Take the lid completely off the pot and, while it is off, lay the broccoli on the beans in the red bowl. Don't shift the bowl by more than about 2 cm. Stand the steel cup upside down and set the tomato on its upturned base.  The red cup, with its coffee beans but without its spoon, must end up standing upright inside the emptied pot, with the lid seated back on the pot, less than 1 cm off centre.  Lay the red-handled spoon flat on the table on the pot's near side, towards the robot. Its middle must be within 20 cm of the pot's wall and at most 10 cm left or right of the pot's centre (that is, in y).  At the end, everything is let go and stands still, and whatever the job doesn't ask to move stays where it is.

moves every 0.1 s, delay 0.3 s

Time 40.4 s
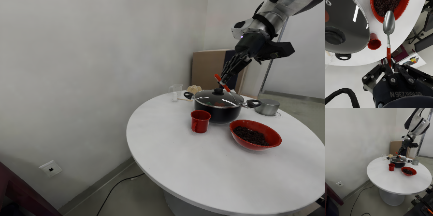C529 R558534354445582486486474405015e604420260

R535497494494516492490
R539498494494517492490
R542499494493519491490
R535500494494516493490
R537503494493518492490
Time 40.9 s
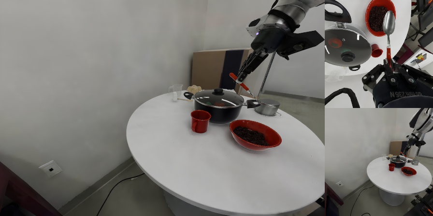C529 R571533352451586488466468412015e607418255

R540506494492519491490
R532505495494516492490
R533510496494517492490
R536514496493519491490
R528512496495515492490
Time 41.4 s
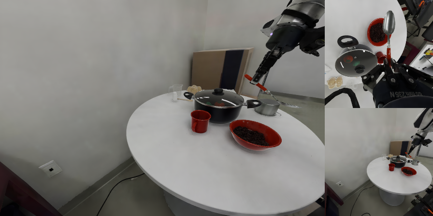C529 R585535351457589488445463425015e609418253

R530518497494517492490
R531523498493519491490
R526521499494516492490
R527528500493516492490
R529533501492518491490
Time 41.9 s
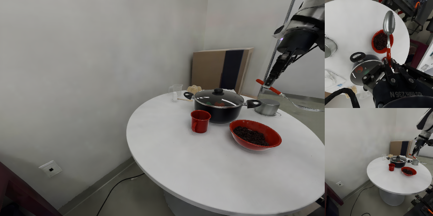C529 R596540349463592488429463440015e610418254

R525530502493515492490
R527534501493516491490
R529536502492518490490
R525530503494516492490
R527533503493517491490
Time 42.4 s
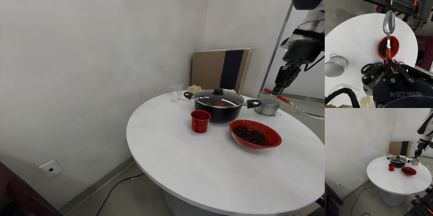C529 R605550347469594485416465458015e611420259

R529535503492518490490
R524529504493515492490
R522533506493517491490
R521537507492519490490
R516542507490522488490
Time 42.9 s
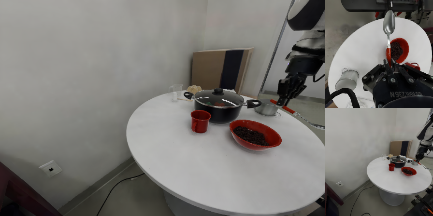C529 R614561345475595482407471479015e610423266

R510546507489523488490
R504547509491519489490
R500544510494514491490
R499538510496510493490
R500526509498507496490
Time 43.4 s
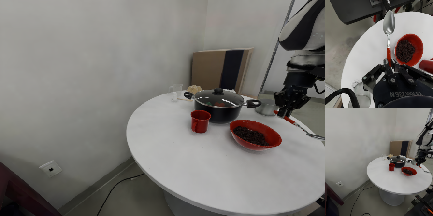C529 R618574345480595476402481506015e609429276

R499521509499505498490
R499517509500504499490
R498516509500503499490
R497516508
R496516508
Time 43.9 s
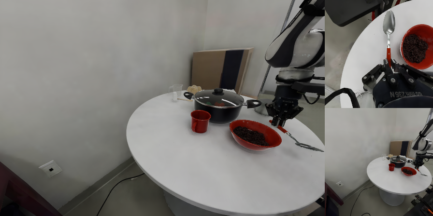C529 R618583345484595473402487512015e607435284

R496513508
R496513507501503500490
R496513507501503500490
R496514507
R496512507
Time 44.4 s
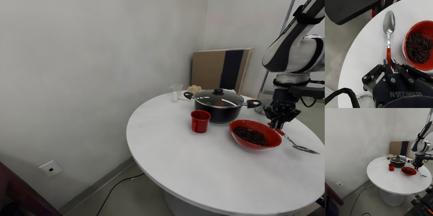C529 R618587346484595472402488513015e606437286

R496510507
R495507507
R495506507
R496505506501501501518
R498504504501501501518
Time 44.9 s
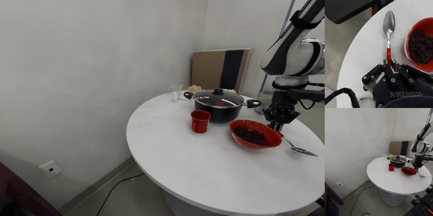C529 R618589346484595472402488514015e606438288

R500502502501501501518
R501500500500500500510
hold
hold
hold
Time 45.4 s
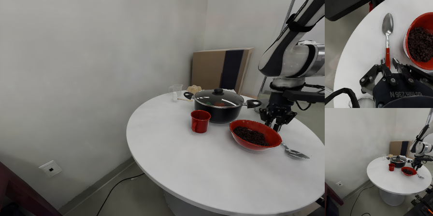C529 R617591347484595474402487515033e605439289

hold
hold
hold
hold
hold
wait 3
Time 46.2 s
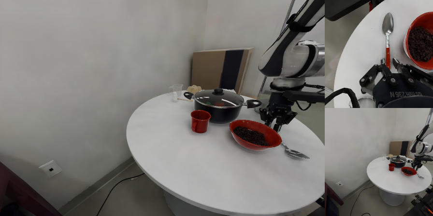C529 R617591348484595474402487515033e605439289

hold
R501485498
R502471496
R504450493
R505432491
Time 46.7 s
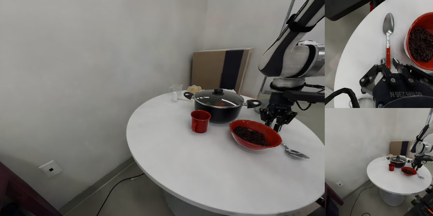C529 R617590347484595474402488514033e606438287

R497426496502499500500
R486427503504496500500
R471437515506492499511
R461446525507489498511
R460460529506488497514
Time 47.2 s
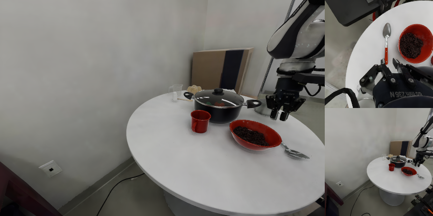C529 R619570350484595475401487511033e607431279

R462471532506489497506
R466478532505490497505
R477487523503494498500
R477490525503493498507
R476492528503492498507
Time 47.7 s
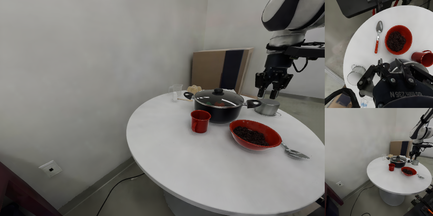C529 R605554361490598483401488494050e604425271

R472492532504491497505
R468493536504490497506
R466495538504489497506
R466496540504489498505
R475499531502491498500
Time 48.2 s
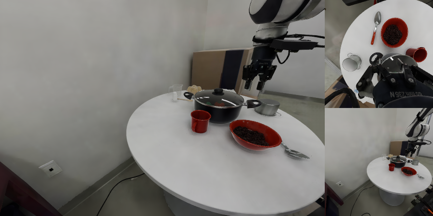C529 R597548370493599488402491483059e602426272

R475500531502491498507
R476499531503491498507
R474498532503490498507
R475499530503491498500
R481502521501493498500
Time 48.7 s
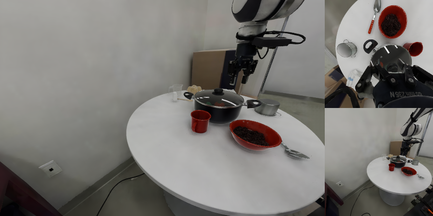C529 R587545381496600493404494473071e598429276

R484503518501494498500
R486503516500494499505
R486502516501495499505
R487502514500495499500
R487503512500495499500
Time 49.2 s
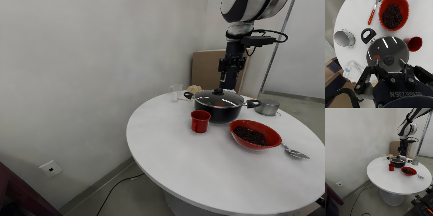C529 R581543389498600497406497466072e595432279

R488504511500496499500
R488504511500496499500
R488504511500496499500
R489504509500496499500
R491505507500497499500
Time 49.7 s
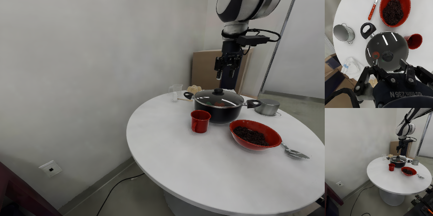C529 R578541393498600499407498463076e594434281

R493505504500497499500
R494505503
R495505503
R495505503
R495505502
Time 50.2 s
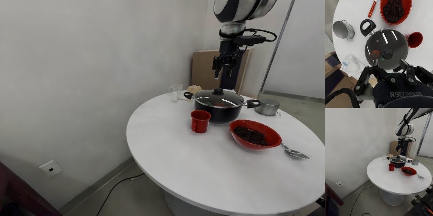C529 R577541394498600499408498461076e593435282

R497504502
R500502501
R502500501
R502499500
hold
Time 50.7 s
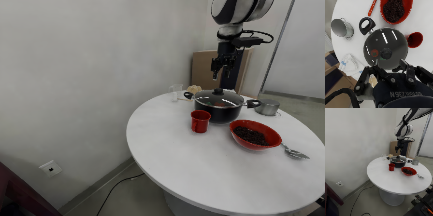C529 R575543395499600499409499459076e592436283

hold
hold
hold
hold
hold
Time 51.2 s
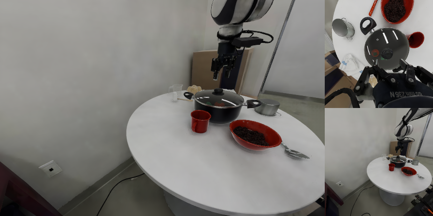C529 R575543395499600499409499459076e592437284

hold
R499508498
R499517498
R498529497500500500494
R498539497500500500494
R498539499
R499536500
R499528501
R499522502
R499513502
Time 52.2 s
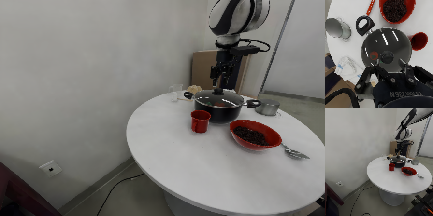C529 R575553394500600497409498459069e591439286

R499508501
R499504501
R499503501
R499503501
R499503501
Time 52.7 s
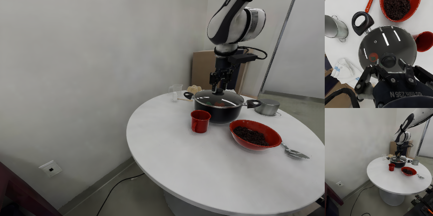C529 R575558394500600497409499459069e590441288

R499503500502500501460
R499502499501500500460
R499501498500500500460
R499499498500500500460
R500498499500500500460
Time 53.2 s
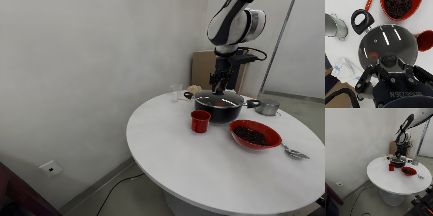C529 R575559394499600499409499459057e590441288

R500498499500500500460
R500498499500500500460
R500498499500500500460
hold
hold
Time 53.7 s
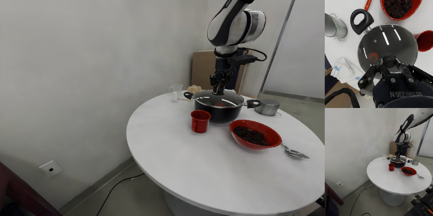C529 R575559394499600499409499459045e590441287

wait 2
R500495500
R500492500
R500484501
R500477501
R500466501
R500457500
R501463500
R502473500
R504484501
R504491501
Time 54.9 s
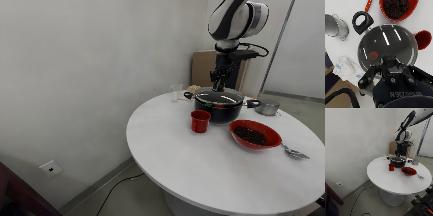C529 R574552394498600499409498459045e590439286

R505494502
R504494502
R503493503
R502494503
R500495504
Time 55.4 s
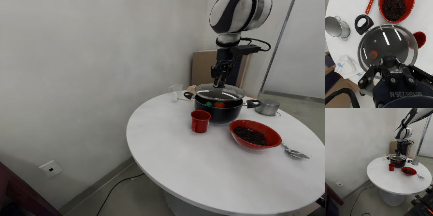C529 R574549393498600499409498459045e591437284

R500497503
hold
hold
R500502500
R500502500
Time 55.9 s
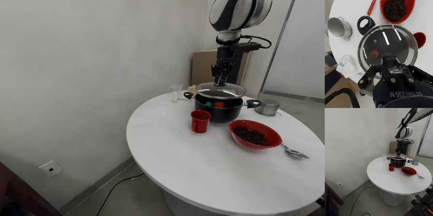C529 R575547394499600499409499459045e591437284

R488496499
R476490497
R462488495
R454487494
R451488493
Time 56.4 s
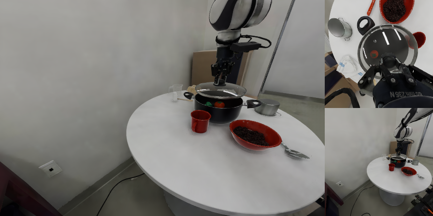C529 R573546394499600498409499459045e590437284

R465492495
R466495496
R465498497
R464500497
R458502497
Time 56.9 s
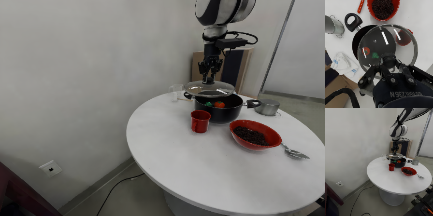C529 R556542391500600499409499459045e585437282

R454503498
R452504498
R450504499
R450505499
R450505499
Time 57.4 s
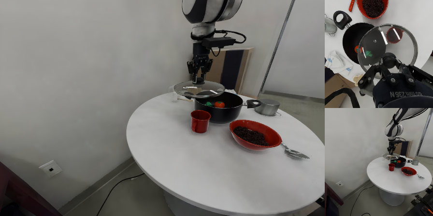C529 R541541388500600499409499459045e580439281

R450505500
R450505500
R453506501
R453509500
R452511500e485526513
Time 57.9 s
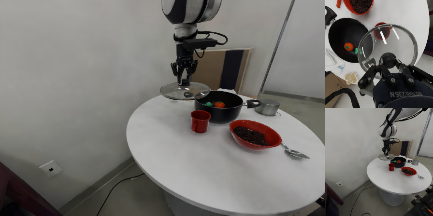C529 R523541386500600499409500459045e574443282

R456512501e486526514
R459521502
R463530503
R465537503
R473532504
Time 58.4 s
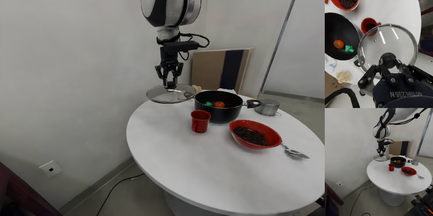C529 R507543383500600499409500459045e567450283

R478537505
R483541506
R488547507
R491552507
R493543507
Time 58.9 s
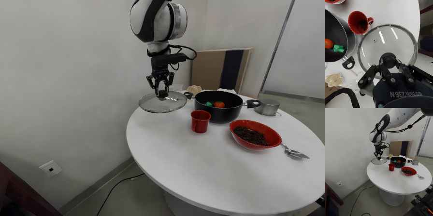C529 R498555382501600498409500459045e562458286

R493540507501500503490
R493535506501501503490
R493532506501501504490
R493528505500501504490
R494525505500500504490
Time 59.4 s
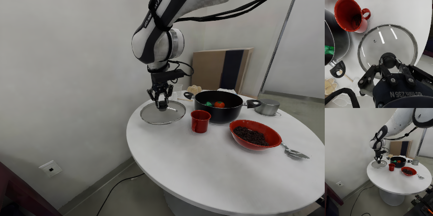C529 R498570382503600498409502459045e560466289

R494522505500501504490
R494519505500501504490
R494517505500501504490
R494516505500501504490
R494516505500501504490
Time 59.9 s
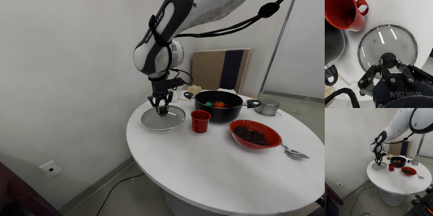C529 R498578383503600499409502459045e559470290

R494516504500501504490
R494515504500501504490
R494512504500501504490
R495509504500501505490
R495507504500501505490
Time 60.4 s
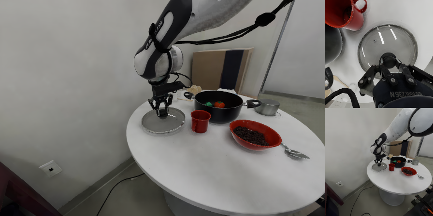C529 R497581383503600499409503459045e558472290

R495506504499501504490
R496506502499501504525
R497505502499500503525
R498503501499500502525
R499503499499499501518
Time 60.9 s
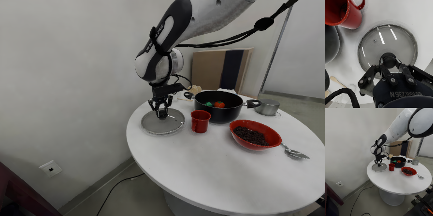C529 R497583383501600499409501460045e559473291

R501505497499499500510
R502506496
R502506497
R502504497
R501501498
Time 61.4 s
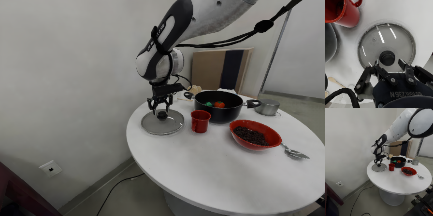C529 R496583384498600499408498460070e559474292

hold
hold
hold
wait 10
R502500500
R502501499
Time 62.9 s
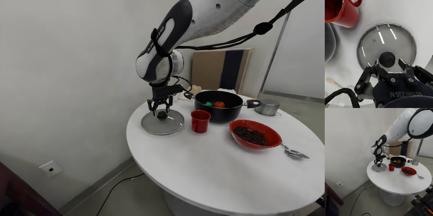C529 R496584384499600499409498459070e559474292

R502501499
R502501500
hold
hold
hold
hold
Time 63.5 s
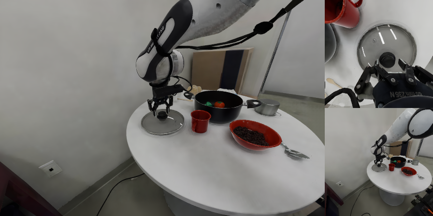C529 R496584384499600499409498460070e559474292

hold
R500488500
R500476500
R506459501501498500500
R513446501501497499500
R529443502501494499500
R542444503501493498500
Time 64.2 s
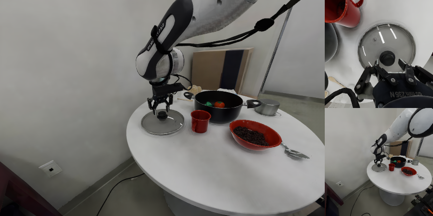C529 R496579385498600500409498460070e560470291

R551459503501492498500
R554472503502491498500
R543486501501492498500
R541495503502492499500
R540498505503492499500
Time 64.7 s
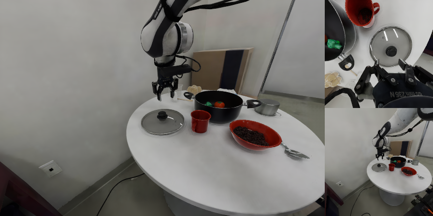C529 R507560389497600503411499454070e565457288

R536499507503493499500
R540499508504493499500
R542498510504492499500
R541498510504492499500
R543497510503492499500
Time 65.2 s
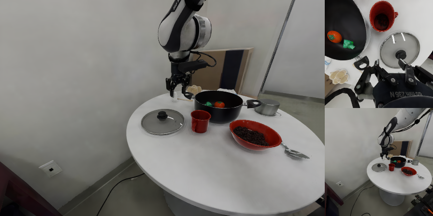C529 R522559391497600506415501448070e572450287

R544497511503492499500
R541497511503492499500
R542497511504492499500
R542497512504492500500
R537497511504492500500
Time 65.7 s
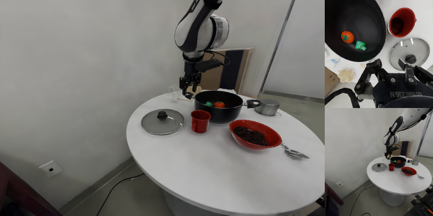C529 R539559395497600509418503442070e579445287

R538497511504492500500
R538496512504491500500
R526497509503492500500
R526496509503493501505
R524496509503493501505
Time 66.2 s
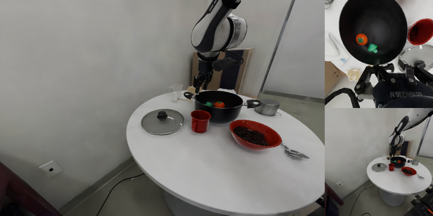C529 R555559399496599513423506437070e585443287

R524496510502494501500
R522496510502494502500
R517496509502495502500
R508497507502496502500
R501502505501496502500
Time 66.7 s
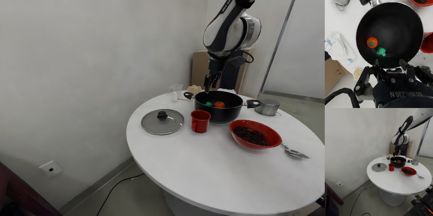C529 R568559402497599516427508433076e589441288

R496505504501496502500
R495507505501496502500
R496509506502496502500
R497510507502496502500
R497511508502496501500
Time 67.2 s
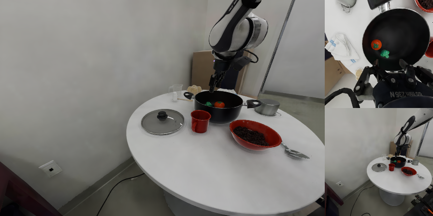C529 R572560402496599517428508431076e592441288

R497511509501497501500
R495509509501497501500
R494507510501497501500
R494506510501498502500
R494505510
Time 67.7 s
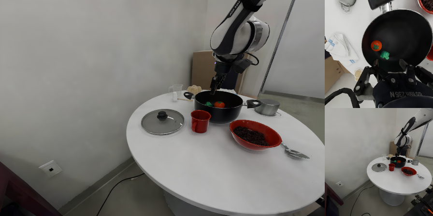C529 R573562402495598517430509430076e592441288

R494504510
R494504510
R495504510
R496503510
R498501508
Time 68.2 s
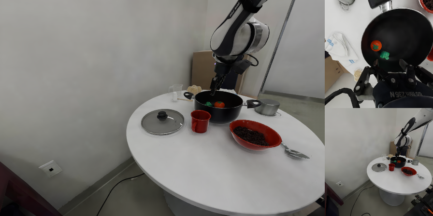C529 R572563402494598518430509429076e593442289

R499500505
R499500502
hold
hold
R501499498
